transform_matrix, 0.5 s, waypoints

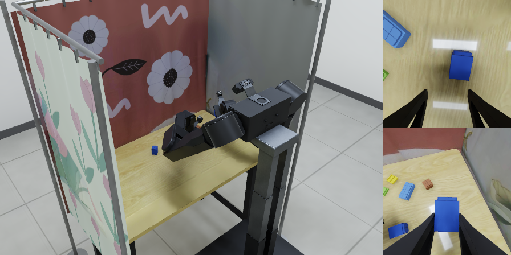R 449 -210 185, 68 -25 -69, -33 -94 2, 31. L 484 -27 63, 8 -15 -99, -99 -14 -6, 55. Camera -789 1011 1269, 64 -52 -56, -64 -77 0
right matrix: 0.655 -0.330 0.680 0.449 -0.216 -0.944 -0.250 -0.210 0.724 0.017 -0.690 0.185; gripper: 0.031
left matrix: 0.128 -0.989 0.076 0.484 -0.980 -0.138 -0.146 -0.027 0.155 -0.056 -0.986 0.063; gripper: 0.055

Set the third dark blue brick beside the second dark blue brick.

right matrix: 0.653 -0.332 0.680 0.446 -0.224 -0.943 -0.245 -0.208 0.723 0.008 -0.690 0.183; gripper: 0.000
left matrix: 0.066 -0.998 0.017 0.475 -0.998 -0.066 -0.019 -0.045 0.020 -0.016 -1.000 0.055; gripper: 0.056
